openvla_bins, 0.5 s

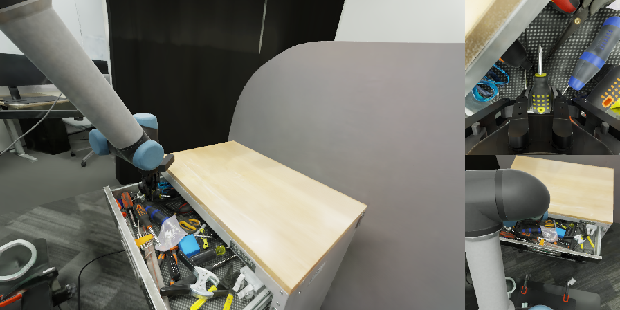R -309 149 745, -9 91 40, -8 40 -91, 29. Camera 383, 9 -91 -40

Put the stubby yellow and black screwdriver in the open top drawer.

128 131 129 129 128 128 137
